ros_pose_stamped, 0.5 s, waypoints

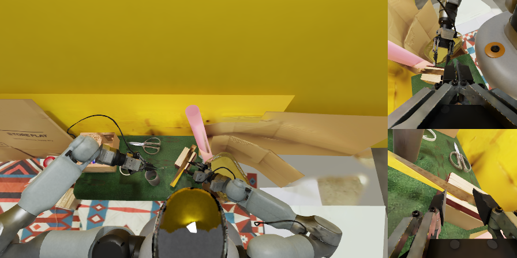R 374 50 101, 43 79 -44, 85 -18 50, 39. L 295 169 298, -2 -81 -58, -94 21 -26, 3. Camera 53 3 1261, 42 2 -91, 8 -100 1
right_pose: {position: {x: 0.3735, y: 0.0502, z: 0.1007}, orientation: {x: -0.573, y: -0.626, z: -0.514, w: 0.127}}
right_gripper: {position: 0.0393}
left_pose: {position: {x: 0.2950, y: 0.1691, z: 0.2978}, orientation: {x: 0.508, y: -0.731, z: 0.368, w: 0.270}}
left_gripper: {position: 0.0030}

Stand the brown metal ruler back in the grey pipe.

right_pose: {position: {x: 0.3367, y: 0.0599, z: 0.0937}, orientation: {x: -0.426, y: -0.685, z: -0.589, w: 0.052}}
right_gripper: {position: 0.0341}
left_pose: {position: {x: 0.3007, y: 0.2077, z: 0.3112}, orientation: {x: 0.583, y: -0.672, z: 0.339, w: 0.305}}
left_gripper: {position: 0.0000}
